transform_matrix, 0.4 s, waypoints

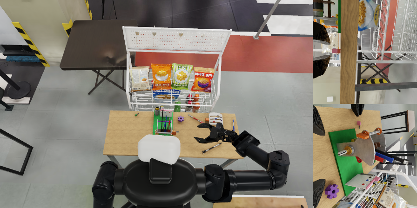R 368 -252 146, 32 83 -46, 93 -36 1, 80. L 271 69 30, 93 22 -28, -23 97 0, 25. Camera -112 20 1347, 50 -1 -86, 0 -100 1
right matrix: 0.155 0.934 0.322 0.368 0.437 -0.357 0.826 -0.252 0.886 0.013 -0.463 0.146; gripper: 0.080
left matrix: -0.275 -0.227 0.934 0.271 -0.065 0.974 0.218 0.069 -0.959 -0.001 -0.282 0.030; gripper: 0.025

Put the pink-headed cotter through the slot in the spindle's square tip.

right matrix: 0.155 0.934 0.322 0.368 0.437 -0.357 0.825 -0.252 0.886 0.013 -0.464 0.146
left matrix: -0.281 -0.226 0.933 0.269 -0.075 0.974 0.214 0.068 -0.957 -0.010 -0.290 0.023; gripper: 0.026
